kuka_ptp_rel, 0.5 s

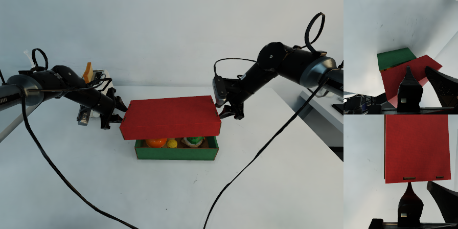R joints 12 102 -93 17 68 -86, 392 -147 183, 23 31 -92, 97 0 24, 41. L joints 0 97 -74 -33 53 -72, 400 194 147, 35 -45 -83, 93 3 37, 39. Camera 15 32 512, 73 -2 -68, -1 -100 2

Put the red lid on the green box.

R: PTP_REL {A1 -2.00, A2 -0.10, A3 5.68, A4 1.70, A5 -3.66, A6 -3.18}
R: GRIP(39.5)
L: PTP_REL {A1 -2.36, A2 1.33, A3 2.28, A4 0.09, A5 -2.77, A6 -0.26}
L: GRIP(39.8)
